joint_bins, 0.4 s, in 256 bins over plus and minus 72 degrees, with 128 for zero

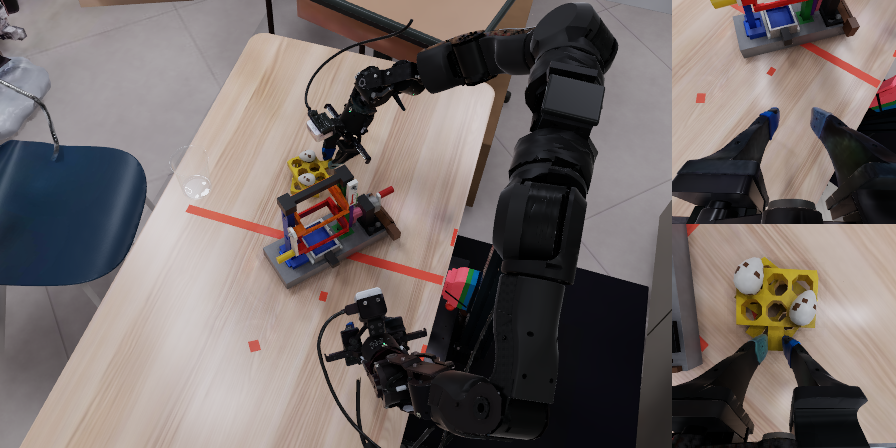R joints 45 26 -66 26 33 38 -11, 374 -185 33, 34 37 -86, 74 -68 0, 18. L joints 11 -65 41 88 -27 -22 -13, 196 175 93, 42 -64 -64, -84 -55 0, 35. Camera 99 646 1151, 16 -52 -84, -95 -30 0

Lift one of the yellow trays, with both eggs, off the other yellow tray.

111 156 137 172 144 110 111 0 128 128 128 128 128 128 128 100
